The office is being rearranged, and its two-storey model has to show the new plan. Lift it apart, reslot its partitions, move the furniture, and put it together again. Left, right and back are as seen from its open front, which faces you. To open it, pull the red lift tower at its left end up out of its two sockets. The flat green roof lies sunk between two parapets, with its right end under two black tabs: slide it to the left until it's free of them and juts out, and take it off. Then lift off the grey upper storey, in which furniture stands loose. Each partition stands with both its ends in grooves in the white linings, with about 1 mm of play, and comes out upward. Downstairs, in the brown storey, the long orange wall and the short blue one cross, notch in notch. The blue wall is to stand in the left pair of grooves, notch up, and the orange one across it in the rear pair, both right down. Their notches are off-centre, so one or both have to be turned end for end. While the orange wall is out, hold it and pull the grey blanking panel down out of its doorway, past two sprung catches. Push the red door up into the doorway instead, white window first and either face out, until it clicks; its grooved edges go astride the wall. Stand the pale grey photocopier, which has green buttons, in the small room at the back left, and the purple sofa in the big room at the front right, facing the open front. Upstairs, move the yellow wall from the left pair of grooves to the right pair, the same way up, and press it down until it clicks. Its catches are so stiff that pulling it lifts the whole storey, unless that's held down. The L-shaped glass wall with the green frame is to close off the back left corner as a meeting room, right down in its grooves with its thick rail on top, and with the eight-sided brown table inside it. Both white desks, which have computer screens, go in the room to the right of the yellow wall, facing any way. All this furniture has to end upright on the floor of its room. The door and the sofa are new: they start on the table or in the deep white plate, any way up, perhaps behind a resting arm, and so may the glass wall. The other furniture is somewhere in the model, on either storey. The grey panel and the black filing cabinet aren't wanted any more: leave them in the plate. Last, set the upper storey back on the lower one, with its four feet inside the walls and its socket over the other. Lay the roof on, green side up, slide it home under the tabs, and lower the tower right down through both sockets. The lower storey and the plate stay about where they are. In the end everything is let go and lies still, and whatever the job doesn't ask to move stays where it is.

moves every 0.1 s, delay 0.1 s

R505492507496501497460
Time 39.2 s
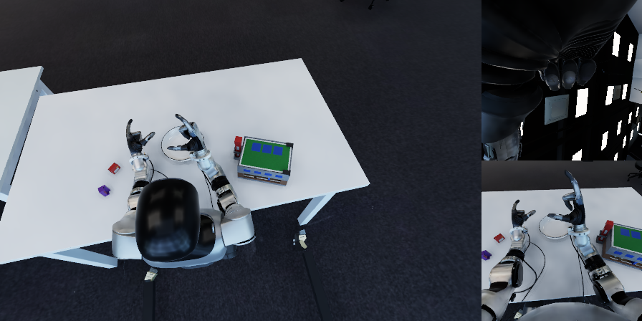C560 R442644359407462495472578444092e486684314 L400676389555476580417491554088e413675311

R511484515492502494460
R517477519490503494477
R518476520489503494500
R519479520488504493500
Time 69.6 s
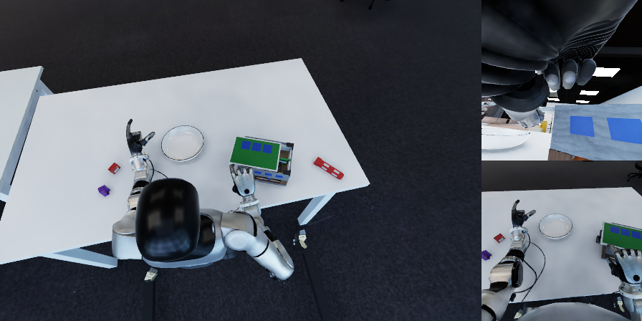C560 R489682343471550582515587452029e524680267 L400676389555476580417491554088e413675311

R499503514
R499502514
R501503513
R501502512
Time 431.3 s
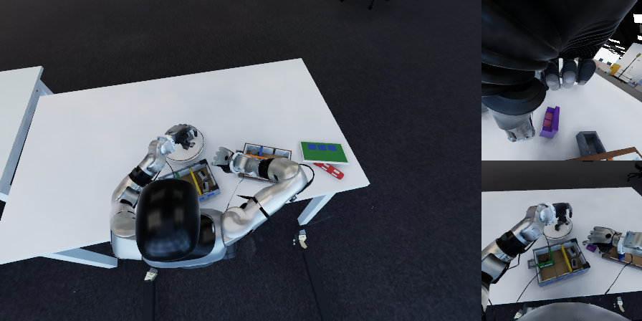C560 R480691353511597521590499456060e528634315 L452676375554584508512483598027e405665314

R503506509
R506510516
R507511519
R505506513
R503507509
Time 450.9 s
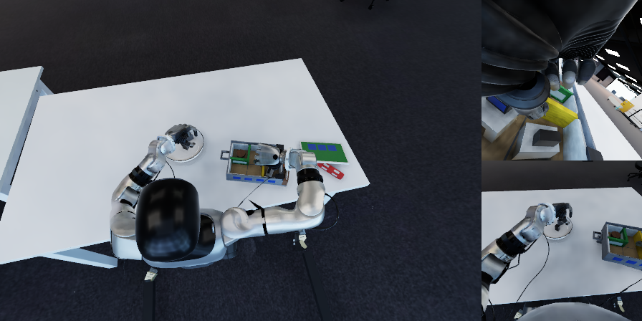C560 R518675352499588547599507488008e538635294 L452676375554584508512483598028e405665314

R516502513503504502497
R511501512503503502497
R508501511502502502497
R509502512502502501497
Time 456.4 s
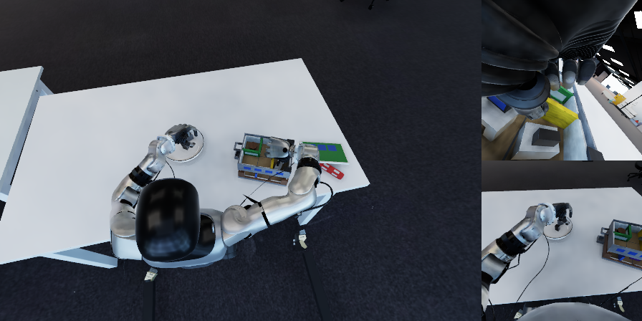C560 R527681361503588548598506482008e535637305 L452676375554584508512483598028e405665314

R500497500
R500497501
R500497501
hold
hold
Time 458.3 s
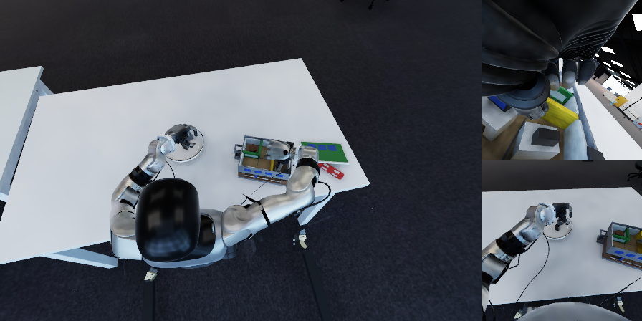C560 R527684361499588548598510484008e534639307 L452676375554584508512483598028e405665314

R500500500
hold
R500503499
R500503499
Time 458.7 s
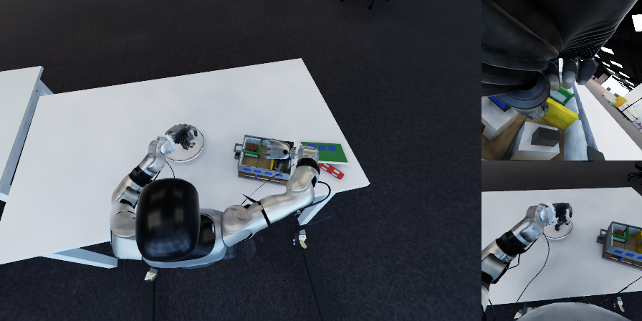C560 R527684361500588548598509484008e534639307 L452676375554584508512483598028e405665314

R500497499
R500492499
R500488499
R500488498
R500492498
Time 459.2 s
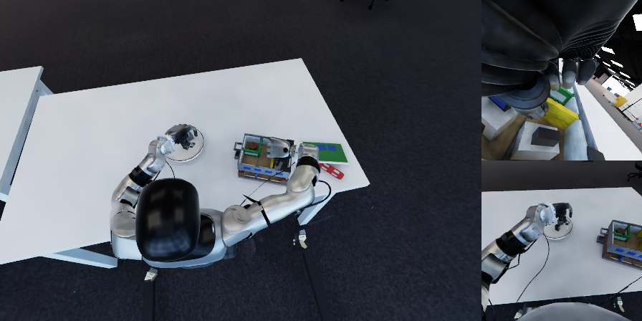C560 R527681362500588548598508484008e534638307 L452676375554584508512483598028e405665314

R500496498
hold
hold
hold
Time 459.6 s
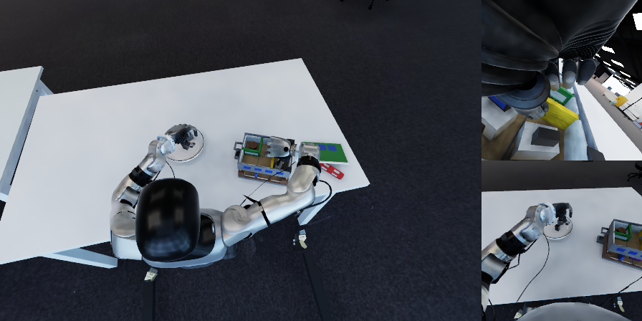C560 R527680361500588547598508484008e534637307 L452676375554584508512483598028e405665314

hold
R501502500500499501497
R502506499499498502497
R503507499
R504508499
R503508499
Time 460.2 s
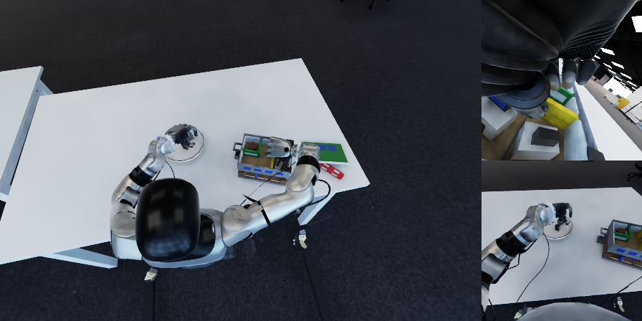C560 R527681361497588547598510486008e534638308 L452676375554584508512483598028e405665314

R501509500
R501509500
R501509500
R502509500
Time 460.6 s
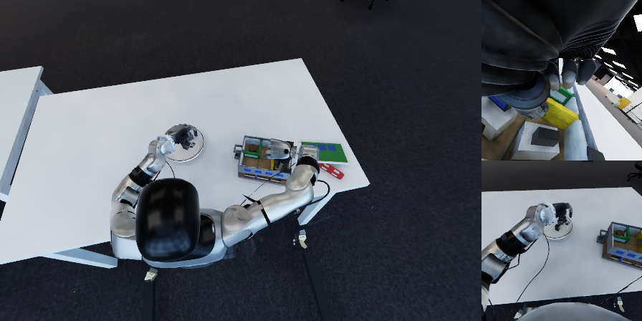C560 R527684361498588547599510486008e534639308 L452676375554584508512483598028e405665314

R501510500
R501511500
R500500500500500500497
R500500500
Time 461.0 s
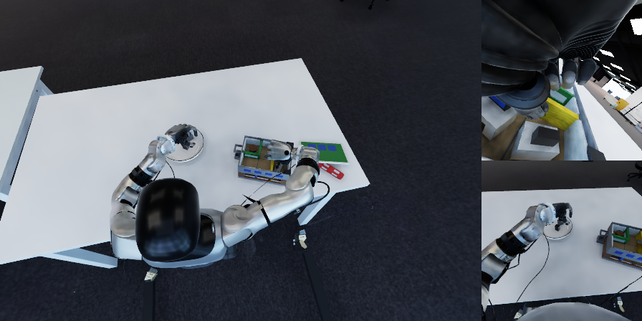C560 R527685361496588548598512486008e534640308 L452676375554584508512483598028e405665314

hold
R500503499
R500502499
R500497499
R500493499
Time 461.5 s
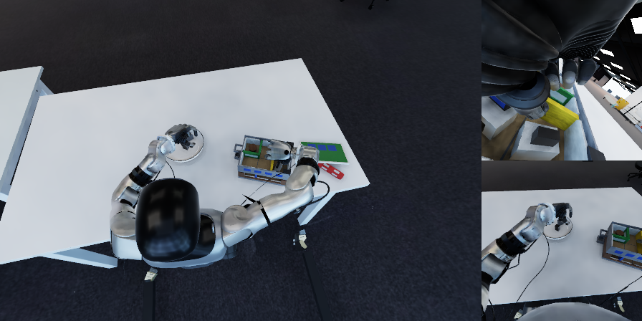C560 R527684361497588548598511486008e534639308 L452676375554584508512483598028e405665314

R500489499
R501488498
R501492498
R500497498
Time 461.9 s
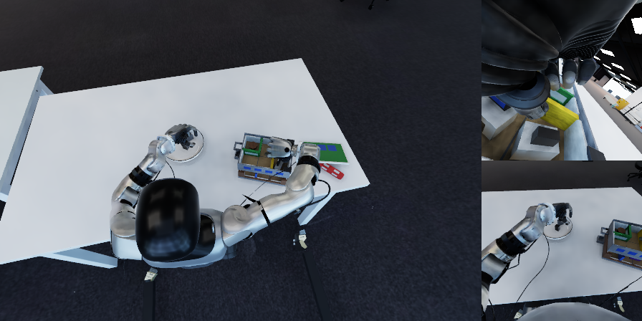C560 R527680361497588548598511486008e534638308 L452676375554584508512483598028e405665314

hold
hold
hold
hold
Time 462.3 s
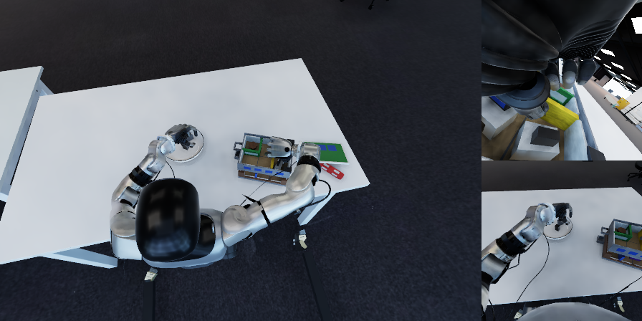C560 R527680361497588547598511486008e534638308 L452676375554584508512483598028e405665314

R501503500499499501497
R502506501
R503506501
R504507500
R502508499
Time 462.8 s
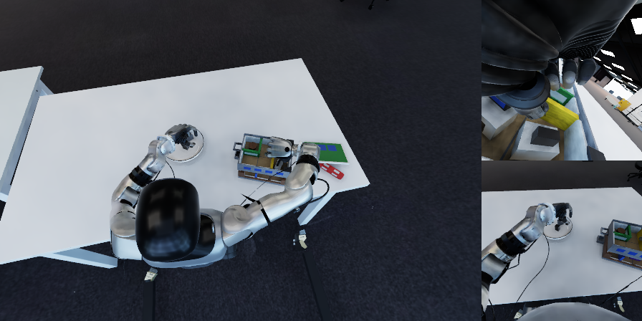C560 R527681361495588547598512488008e534639309 L452676375554584508512483598028e405665314

R501510499
R500509500
R500509500
R501509500
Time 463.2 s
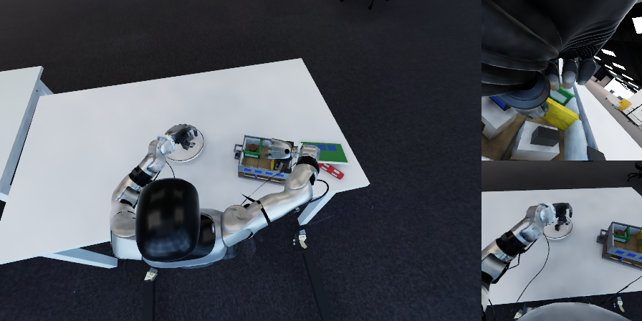C560 R527684361495588546599511488008e534640309 L452676375554584508512483598028e405665314

R501509500
R501511500
R500500500500500500497
R500500500
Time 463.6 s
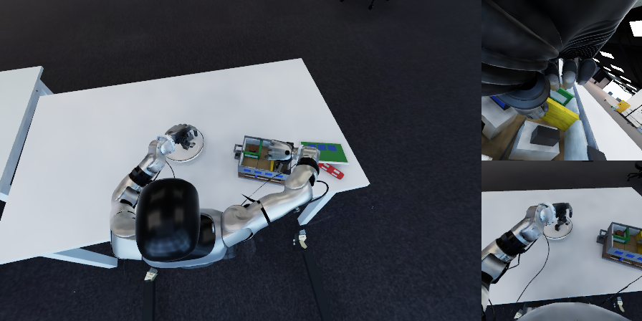C560 R527685361493588548598514488008e534640309 L452676375554584508512483598028e405665314

hold
R500503499
R500503499
R500498499
R500492499
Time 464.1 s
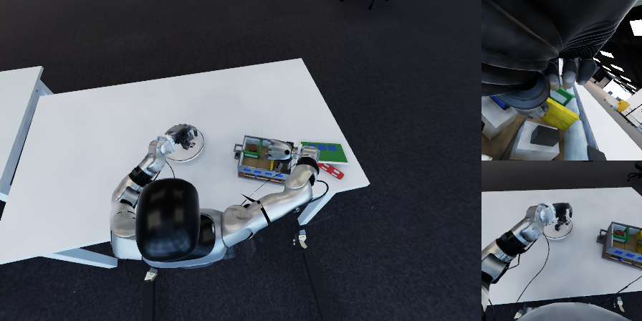C560 R527684361494588548598513488008e534640309 L452676375554584508512483598028e405665314

R501488499
R501488498
R501493498
R501498498
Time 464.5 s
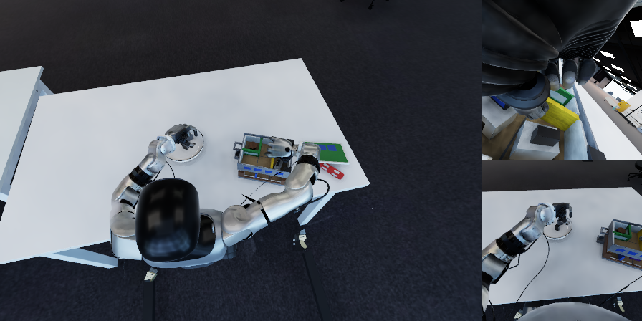C560 R527680361495588548598513488008e534638309 L452676375554584508512483598028e405665314

hold
hold
hold
hold
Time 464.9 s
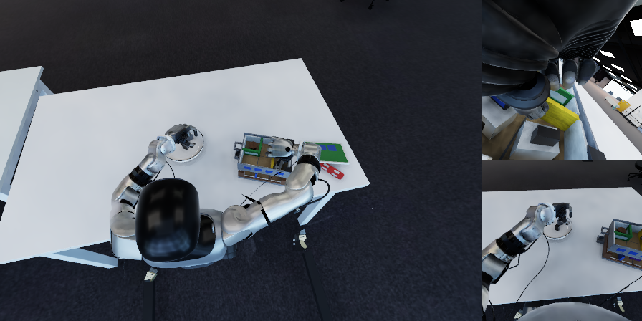C560 R527680361494588547598513488008e534638309 L452676375554584508512483598028e405665314

R501489500
R501477500
R501469499
R502469498
R502470498
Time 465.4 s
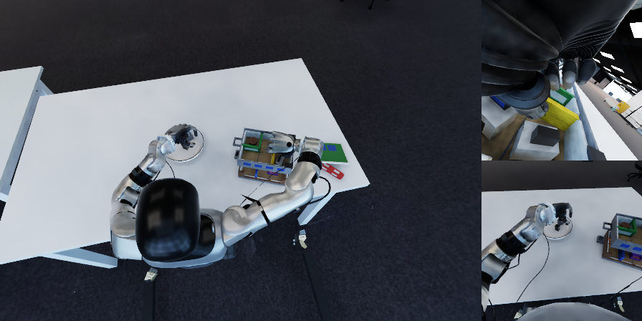C560 R527670361494587548599513489008e533635308 L452676375554584508512483598028e405665314

R502469499
R502482499
R501494499
R501502499
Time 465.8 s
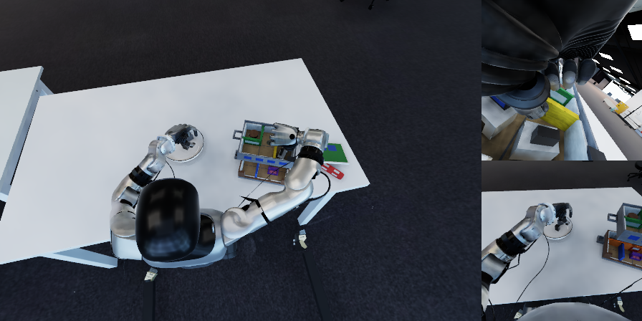C560 R527662361494588548598513488008e532632309 L452676375554584508512483598028e405665314

hold
hold
hold
hold
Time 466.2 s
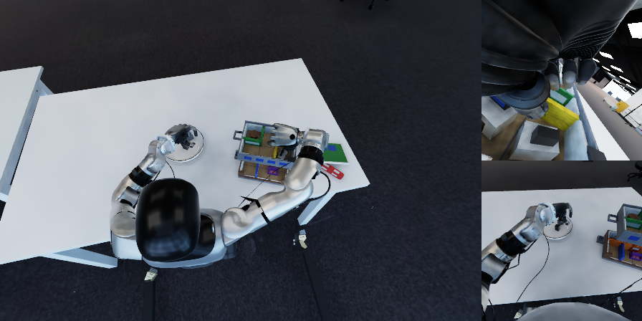C560 R527662361494588548598513488008e532632309 L452676375554584508512483598028e405665314

hold
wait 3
R500512500
R501525500
R499530502500499501497
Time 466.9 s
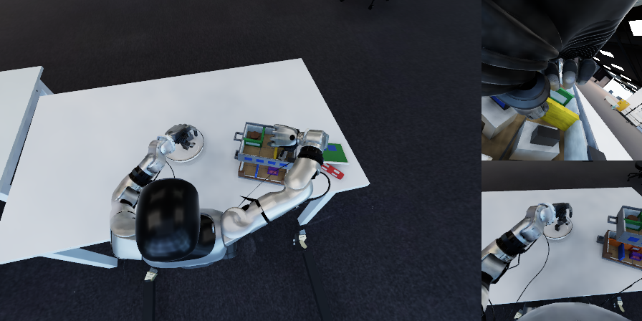C560 R528666361496589546598512487008e532632309 L452676375554584508512483598028e405665314

R496523504502498502497
R497517504503499502497
R498509503503499502497
R498507503502499502497
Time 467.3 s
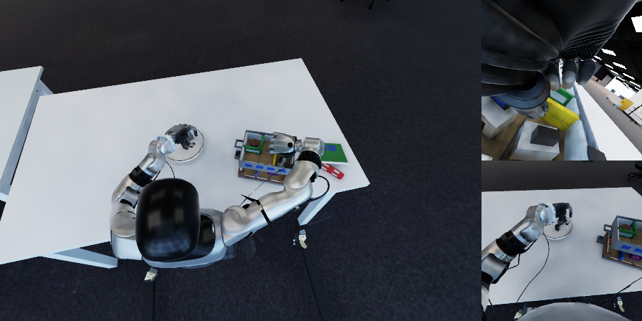C560 R528675361495589545599512488008e533636310 L452676375554584508512483598028e405665314

R498507502
R500508502
R501507502
R500507502
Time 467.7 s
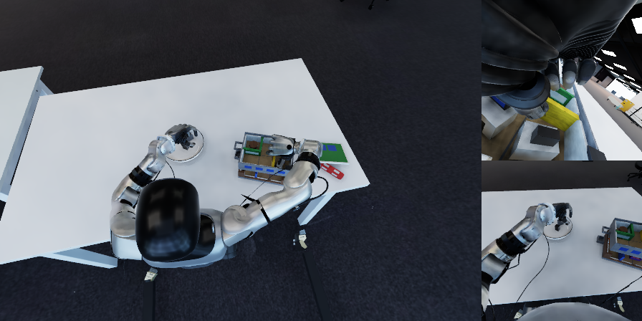C560 R527678361494589545599512489008e533638310 L452676375554584508512483598028e405665314

R500506502
R500506502
R500504502
hold
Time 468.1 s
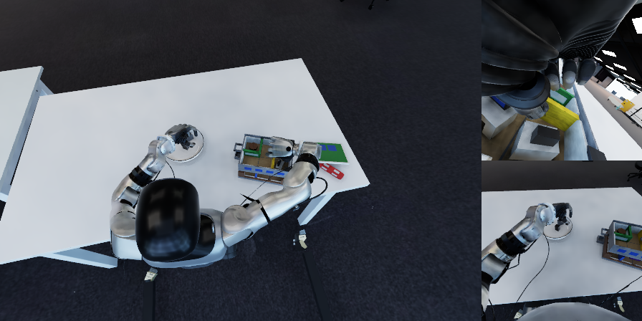C560 R527681361493589545599513489008e533639311 L452676375554584508512483598028e405665314

hold
hold
hold
hold
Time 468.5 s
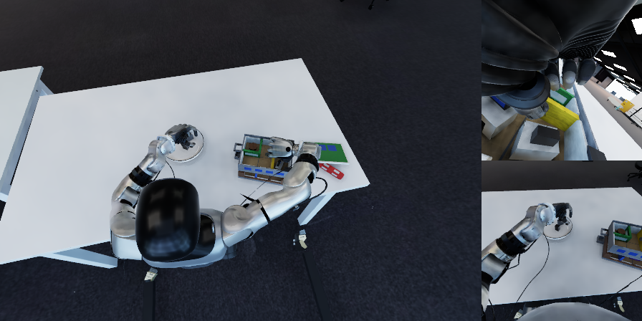C560 R527681361493589545599513489008e533639311 L452676375554584508512483598028e405665314

hold
hold
hold
R501501500
R501502500
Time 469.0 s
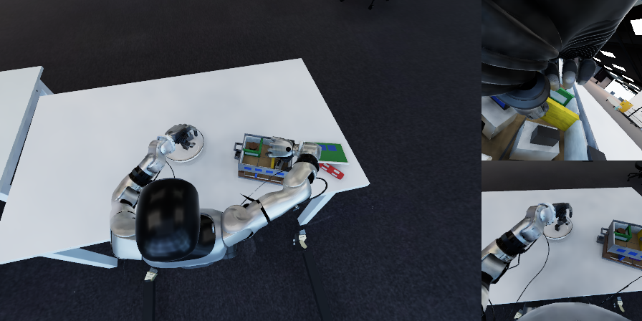C560 R527681361493589546598513489008e533639311 L452676375554584508512483598028e405665314

R501504500
R500505500
R500506500
R499506501
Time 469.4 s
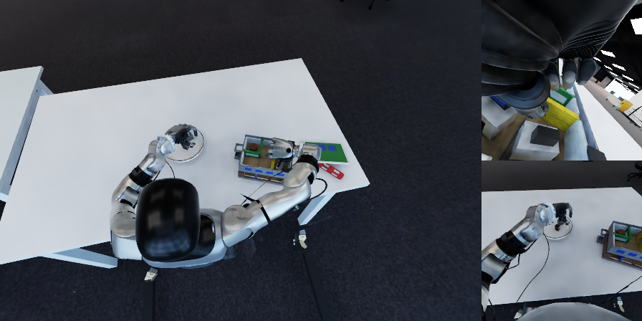C560 R528683361493589546598513489008e533640311 L452676375554584508512483598028e405665314

R499506501
R499506501
R500508501
R500500500500500500497
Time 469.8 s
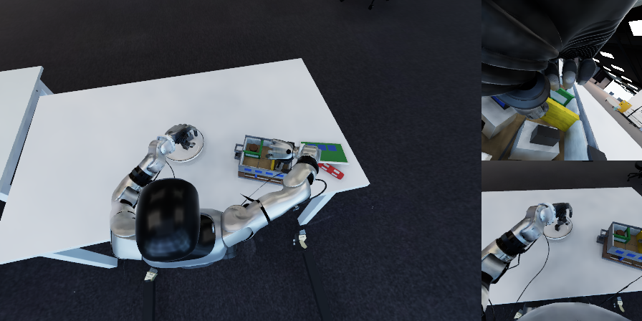C560 R528684361492588546598515489008e533641311 L452676375554584508512483598028e405665314

R500500500
hold
hold
hold
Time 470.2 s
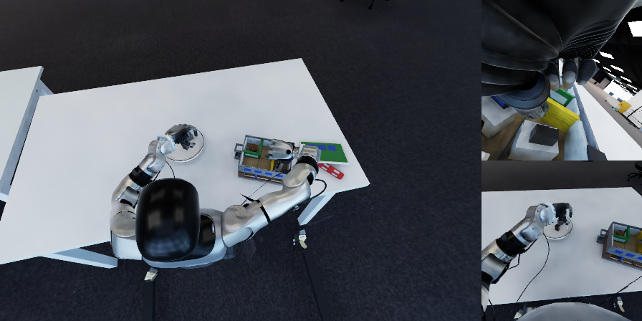C560 R527685361492588546598515489008e533641311 L452676375554584508512483598029e405665314

hold
R500502500499499500497
R500503500498498500497
R501504500497498500497
R501505500497498499497
